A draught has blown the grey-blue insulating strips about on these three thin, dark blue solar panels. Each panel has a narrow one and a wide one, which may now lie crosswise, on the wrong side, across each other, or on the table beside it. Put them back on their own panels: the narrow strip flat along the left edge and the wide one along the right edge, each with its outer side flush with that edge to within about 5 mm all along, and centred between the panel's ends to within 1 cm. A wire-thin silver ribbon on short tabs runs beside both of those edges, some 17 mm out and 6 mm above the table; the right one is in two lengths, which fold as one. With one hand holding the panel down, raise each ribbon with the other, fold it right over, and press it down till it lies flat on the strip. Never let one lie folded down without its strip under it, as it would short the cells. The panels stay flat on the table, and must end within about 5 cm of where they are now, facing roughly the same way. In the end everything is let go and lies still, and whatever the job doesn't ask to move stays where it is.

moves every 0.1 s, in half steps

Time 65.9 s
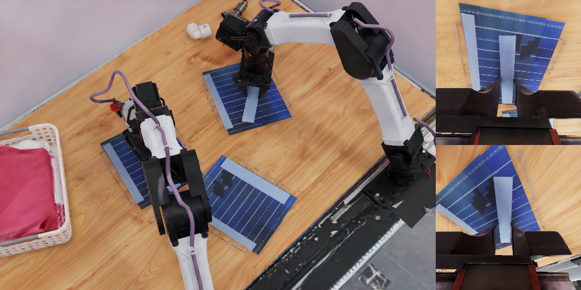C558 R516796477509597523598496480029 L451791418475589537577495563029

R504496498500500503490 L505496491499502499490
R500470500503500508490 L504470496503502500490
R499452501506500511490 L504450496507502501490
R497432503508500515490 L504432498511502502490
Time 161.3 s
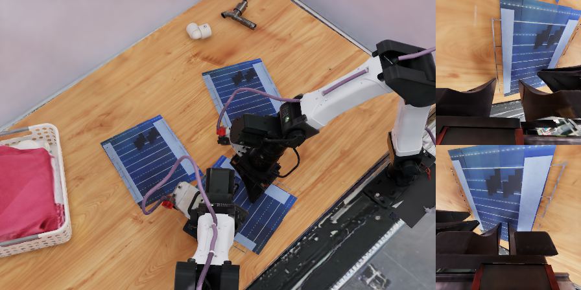C558 R510794397462592487555533577016 L497791371493589545552465578054

R509524502503502494500 L512490508505502494500
R509524502503502494500 L513486509505502494500
R509524502503502494500 L515482511505502494500
R509524502503502494500 L516478515505502494500
R509524502503502494500 L516478515505502494500
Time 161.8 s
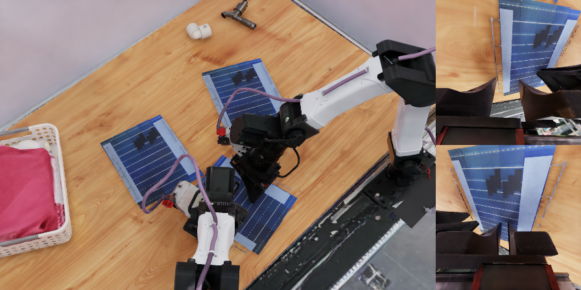C558 R510794397462592487555533577016 L497790371493589545552465578054

R509524502503502494500 L515482513505502494500
R509524502503502494500 L513488509505502494500
R510524501503502494500 L510494504503502494500
R509524502503502494500 L509496502
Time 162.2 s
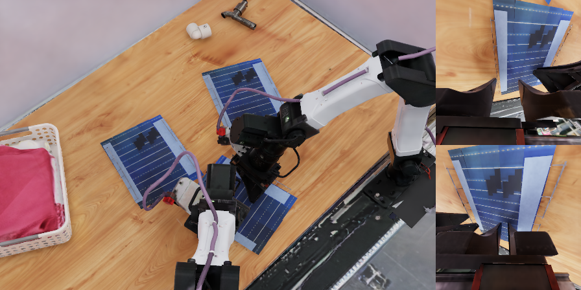C558 R510794397462592487555533577016 L498789372494589546552463577054

R509524502503502494500 L509496502
R509524502503502494500 L506496503
R509524502503502494500 L506496503
R509524502503502494500 L503496503
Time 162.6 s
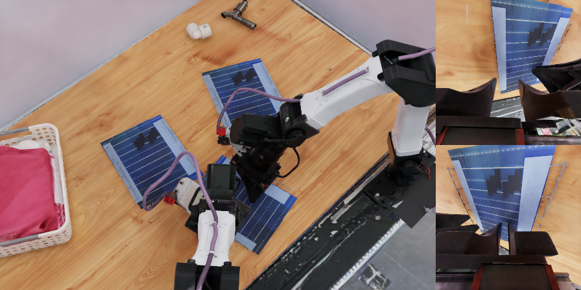C558 R510794397462592487555533577016 L499788372496589546551462577054

R509524502503502494500
R509524502503502494500
R509524502503502494500
R509524502503502494500
R509524502503502494500 L500500506
R509524502503502494500 L502500507503500500500
R510524501503502494500 L500502506503500500490
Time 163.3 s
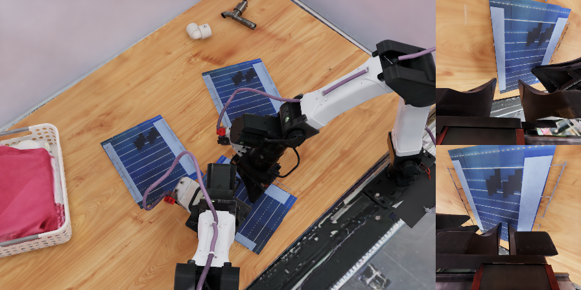C558 R510794397462592487555533577016 L499788373496588547551461577052

R509524502503502494500 L500506503500500500490
R509524502503502494500 L499510501499500501481
R509524502503502494500 L499512499496500502487
R509524502503502494500 L499516499496500502482
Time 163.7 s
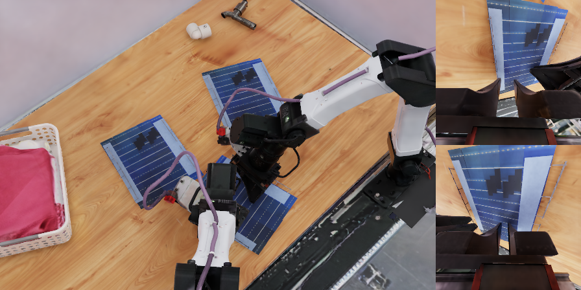C558 R510794397462592487555533577016 L499788373496588548551461576031

R509524502503502494500 L498518496494500500490
R509524502503502494500 L499520499494500500488
R509524502503502494500 L499522499494500500494
R509524502503502494500 L499522499494500500494
